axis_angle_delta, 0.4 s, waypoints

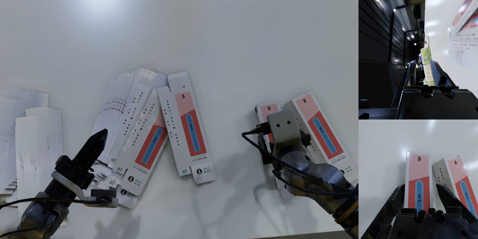R 296 -198 18, 61 0 -79, 20 -97 15, 65. L 268 142 171, 82 -57 -3, 8 16 -98, 28. Camera 102 13 916, 25 -1 -97, -3 -100 0

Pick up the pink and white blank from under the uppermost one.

right position: 0.6 1.0 3.5; rotation: 0.40 -0.87 0.30 0.7; gripper: 6.6
left position: 0.0 0.0 0.0; gripper: 2.7
